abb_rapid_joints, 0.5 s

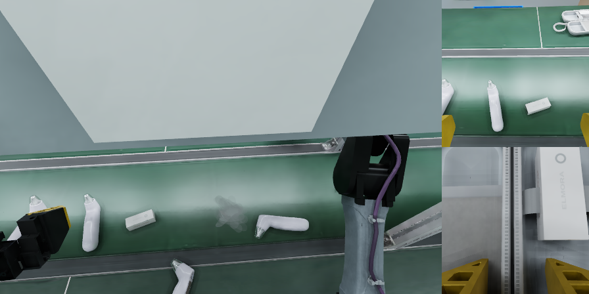R joints -9 145 128 -38 -13 -17, 620 -310 77, 58 14 -80, 21 -98 -1, 39. L joints 41 39 66 -67 32 24, 186 293 325, 84 2 -54, 2 -100 0, 93. Camera 43 5 632, 64 -5 -77, -7 -100 0
T_ROB_R: MoveAbsJ [-9.0,144.9,127.8,-38.1,-13.1,-16.8], vmax, fine, tool0;
T_ROB_R: g_MoveTo 38.7;
T_ROB_L: MoveAbsJ [40.7,39.2,65.7,-66.7,32.1,24.3], vmax, fine, tool0;
T_ROB_L: g_MoveTo 93.0;

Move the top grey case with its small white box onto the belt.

T_ROB_R: MoveAbsJ [-9.0,145.0,128.1,-38.2,-13.1,-16.9], vmax, fine, tool0;
T_ROB_R: g_MoveTo 0.0;
